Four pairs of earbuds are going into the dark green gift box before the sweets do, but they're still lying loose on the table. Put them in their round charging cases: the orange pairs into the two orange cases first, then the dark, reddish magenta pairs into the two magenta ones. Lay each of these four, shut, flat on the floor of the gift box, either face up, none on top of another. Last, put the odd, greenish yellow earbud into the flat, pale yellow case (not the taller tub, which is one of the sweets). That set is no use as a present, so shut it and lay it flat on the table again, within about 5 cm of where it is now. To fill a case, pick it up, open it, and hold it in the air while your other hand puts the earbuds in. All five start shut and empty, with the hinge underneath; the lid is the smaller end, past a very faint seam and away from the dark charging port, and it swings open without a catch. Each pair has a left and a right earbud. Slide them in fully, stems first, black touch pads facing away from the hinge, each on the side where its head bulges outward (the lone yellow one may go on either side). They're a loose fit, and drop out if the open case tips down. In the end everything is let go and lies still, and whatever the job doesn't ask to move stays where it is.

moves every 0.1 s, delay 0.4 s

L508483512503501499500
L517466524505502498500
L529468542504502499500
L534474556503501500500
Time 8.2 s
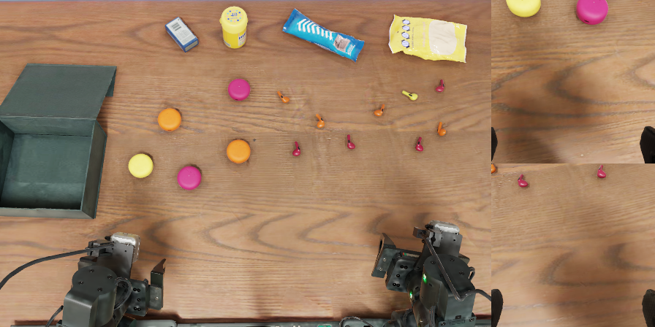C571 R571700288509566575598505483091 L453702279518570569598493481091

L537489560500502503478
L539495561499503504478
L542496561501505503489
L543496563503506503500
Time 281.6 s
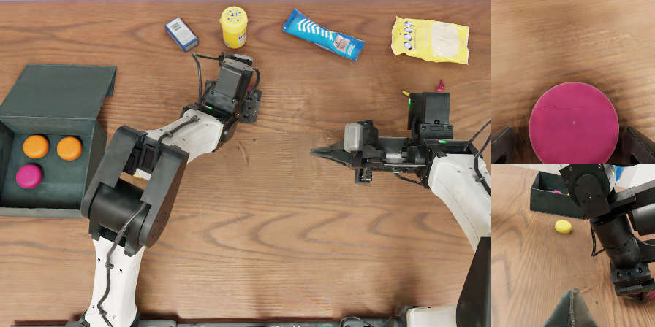C571 R526682321404526514509480598000 L495726372514574566598501478068

L503509501
L503509501
L503509501
L503509501
L502509500
L502509498
L501508497
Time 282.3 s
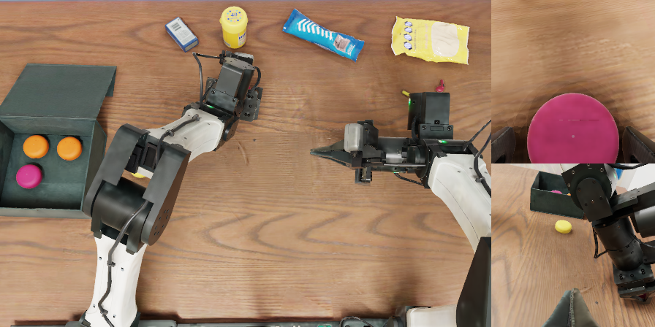C571 R526682321404526514509480598000 L495726373514573567598501479068

L500508497
L500508496
R500500500500500500490 L500508496497501500492
L500508496497501500492
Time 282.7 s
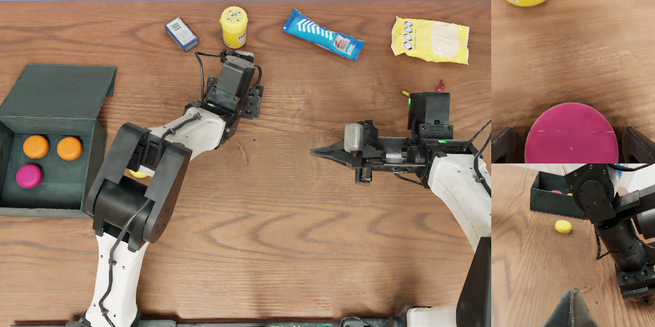C571 R526682321404526514509480598000 L496726374514572568598501479068

L500508496497501500484
L500508496497501500484
L500508496497501500484
L500508496497501500484
L501507496497501500492
L501507496497501500492
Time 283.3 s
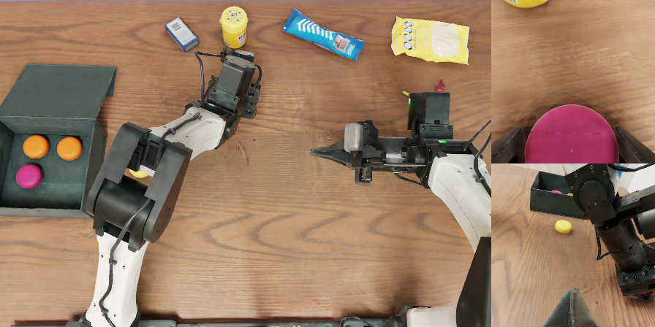C571 R526682321404526514509480598000 L496726375514572568598501479055

L503484492500501499492
L505461487502502498490
L508450473510512498490
L513439464519522498490
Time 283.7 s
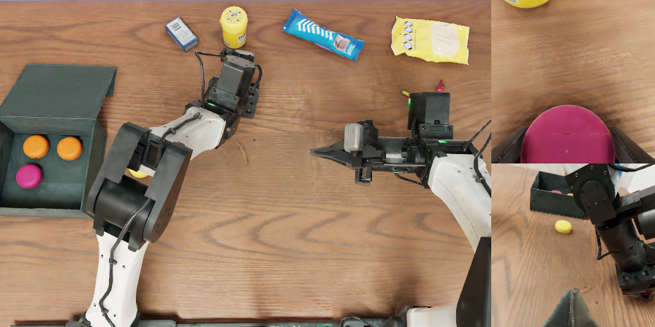C571 R526682321404526514509480598000 L496726375514572568598501479049

L517434460527530497490
L519434457529534497490
R498488504503498496500 L520443451529536497490
R496476509506497491500 L521450447528537496490
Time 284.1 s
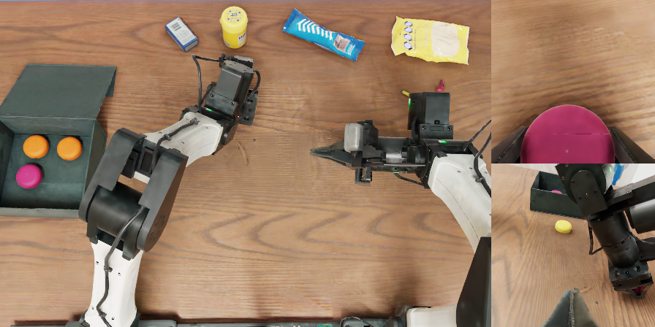C571 R526682321404526514509480598000 L496723368517572567597501475049

R491467511511494485500 L521454445528537494490
R484466508514492480500 L520455443527537492490
R479477502512491477500 L520461441525537490490
R479485502511492476500 L518467440523537488490
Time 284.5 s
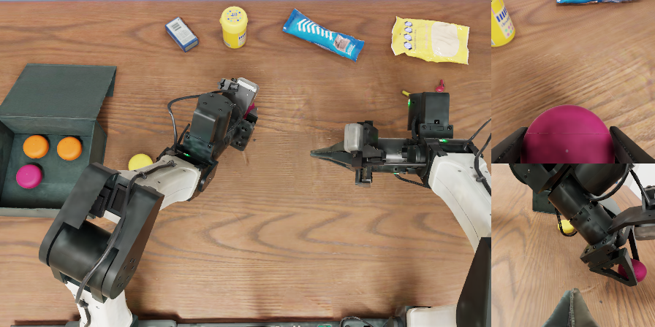C571 R526682320404526513509483598000 L499710357539553576587505452049

R478491502510493475500 L517469438522537486490
R478496503509493475500 L517474436520537485490
R478500503509494475500 L511487452511527491490
R479504504509494475500 L506494470504517497490
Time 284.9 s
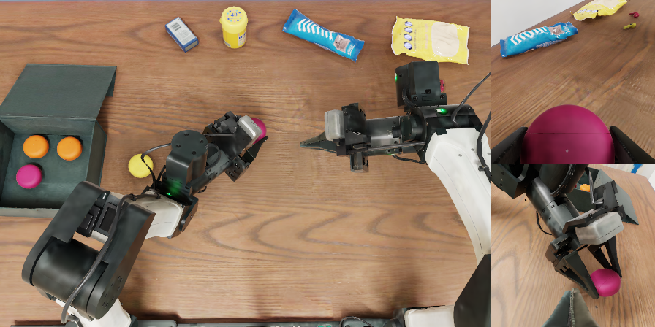C571 R520673321410543505495479598000 L506700338572525565563514424049

R481508505510494475500 L501491486503508498490
R482511507511495476500 L499487493504504498490
R494516503506498481500 L498487496504501498490
R504520498501500486500 L497488497504500498490
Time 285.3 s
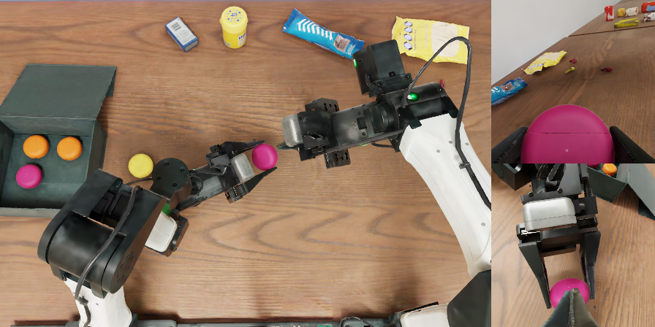C571 R511672319422562499478474594000 L511695323591504541540522411049

R508512500500502491500 L497488498504500498490
R506508500499502495500 L497488498504500498490
R504506499499501496500 L497488498503500498490
R503505498499501497500 L497488498503500498490
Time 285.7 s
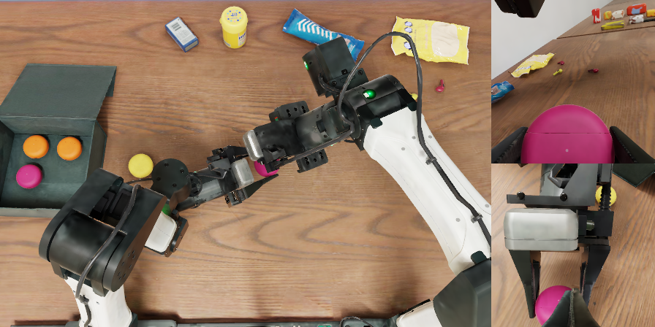C571 R505677317436577497465474590000 L511695321593504537535521409049

R503504498499501497500 L497488498504500498490
R503504498498501497500 L497488499504500499490
R502503498 L497488499504499499490
R502503499 L497488499504499498490
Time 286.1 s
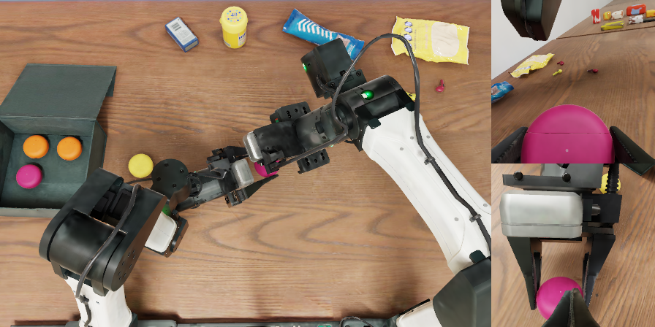C571 R506678318439579499465475590000 L511695321593504536535521409049

R502502499 L497487499504499498490
R502502499 L497488499504499499490
R502502499 L497488499504499499490
R502502499 L497488499504499498490
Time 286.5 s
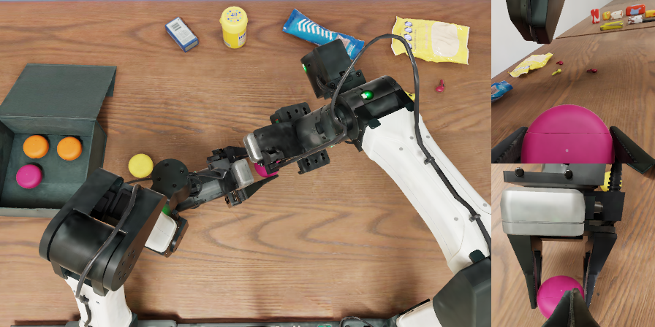C571 R506679318440580498465475590000 L511695321593504536535521409049

R502502499 L497487499504499498490
L497488499504499499490
L497488499504499499490
L497487499504499499490
L497487499505499498490
L497487499505499498490
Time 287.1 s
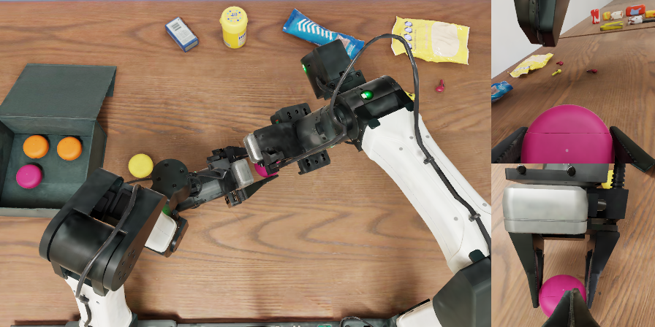C571 R506679318440580498465476590000 L511695321593504536535521409049

L497487499505499498490
L497489499504499499490
L497488499504499499490
R499499500 L497488499504499499490
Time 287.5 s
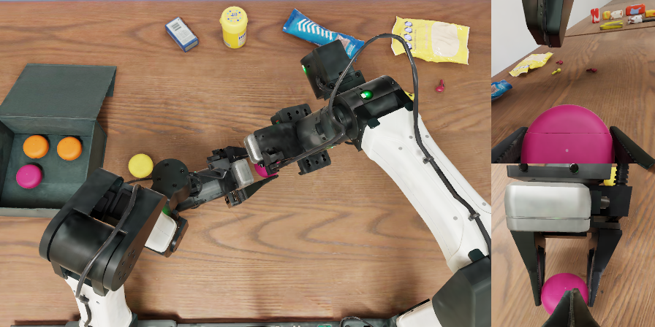C571 R507680317441581498465477591000 L511695321593504536535521409049

R499499501 L497488499504499499490
L497488499504499499490
L497488499504499499490
L497487499505499498490
R499498501 L497487499505499498490
R498507501499499503500 L497488499504499499490
R497516502497499506500 L497489499504499499490
R497525501494498508500 L497488499504499499490
R497531497491497510500 L497488499504499499490
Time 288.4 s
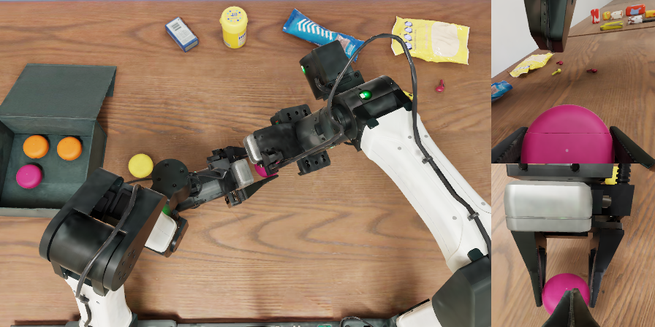C571 R507680317442581498465478591000 L511695321593504536535521409049

R498531498492497511500 L497488499504499499490
R497528498492497511500 L497487499504499499490
R502518498495497509500 L497487499505499498490
R507510500497498507500 L497486499505499498490
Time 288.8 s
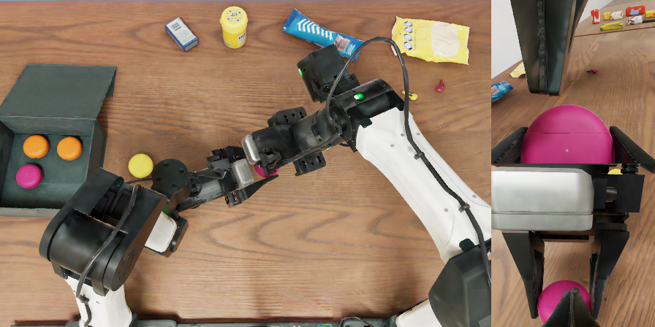C571 R505685318439579495465479591000 L511695321593504536535521409049

R513506502499499505500 L497484500506499498490
R516507504500500504500 L497484500506499498490
R518508503499500503500 L497484500506500498490
R520510503499500502500 L497484499506500498490
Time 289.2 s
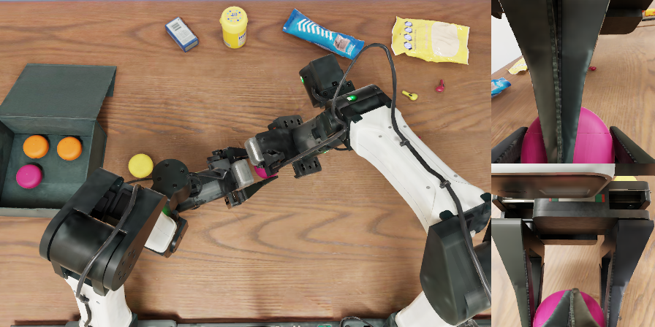C571 R504692318432572488465483592000 L511696320593505536535520408049

R520513504500500499500 L498484499506500498490
R518514503501500497500 L498484499506500498490
R514514502502500495500 L498484499506500498490
R513514502502501493500 L498484499506500498490
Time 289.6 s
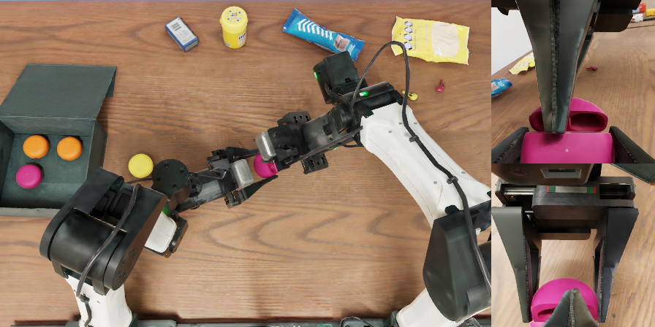C571 R507690320428568489467480592000 L511696321593505537535520408049

R511513501501501494500 L498484499506500498490
R509511499501501495500 L498485499505500498490
R509498505502500496500 L498486499505500498490
R509485510504499497500 L499486499505500498490
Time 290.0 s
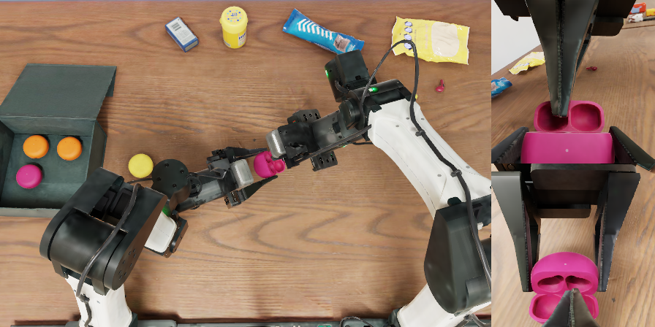C571 R511693322429570490467480592000 L511696321593505537535520408049

R512472511507499497500 L499486500505500498490
R514464509510500499500 L499490501503499499490
R513485500504500499500 L499494501
R510503494499499499500 L499495501
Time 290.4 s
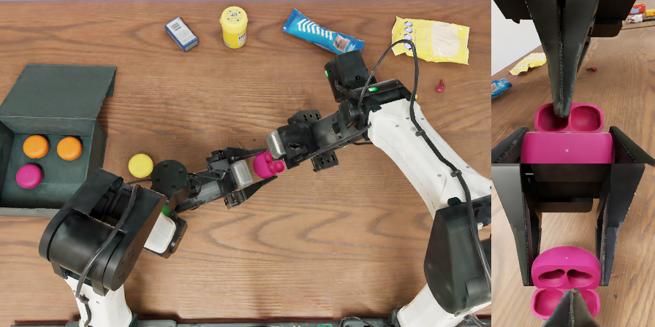C571 R512693322430571490467480592000 L511696320593504536535520408049

R507505495 L499496500
R506504496 L499496500
R505504497 L499496501
R505504497 L499496501
